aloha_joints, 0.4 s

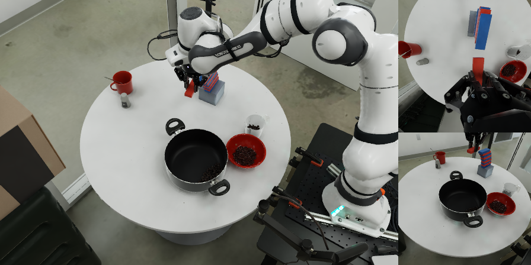R joints -31 34 28 -99 -22 129 -93, 666 -73 245, 2 -1 -100, -98 -19 -2, 29. Camera 170 679 1243, 30 -48 -82, -85 -53 1
[-0.534, 0.599, 0.491, -1.725, -0.383, 2.251, -1.616, 0.33]

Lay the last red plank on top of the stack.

[-0.577, 0.615, 0.464, -1.646, -0.341, 2.180, -1.638, 0.00]
